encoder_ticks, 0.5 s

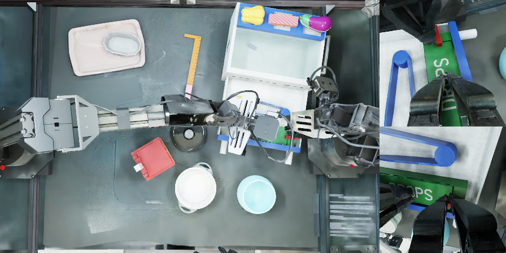R joints -23 -42 62 10 56 69, 31 -293 107, -5 26 -96, -10 -96 -26, 0. L joints 8 44 -25 -41 26 52, 27 -223 100, -21 -77 -61, -96 27 -1, 0. Camera 1 -1 861, 6 -3 -100, 0 -100 3
1782,1572,2753,2167,2688,2828,0,2134,2546,1765,1587,2345,2635,0

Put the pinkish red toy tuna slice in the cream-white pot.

1702,1575,2680,2183,2778,2711,0,2107,2429,1870,1843,2350,2339,0
